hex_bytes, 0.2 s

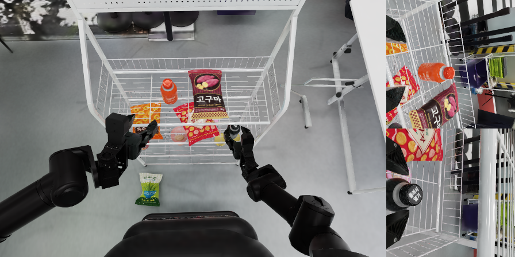R 199 1060 360, -9 50 86, 99 0 11, 59. L -160 749 289, 20 59 78, 97 0 -25, 65. Camera 915, 0 95 32, 100 0 0

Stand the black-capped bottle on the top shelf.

8487F487080081380BCF6800800800800800800531
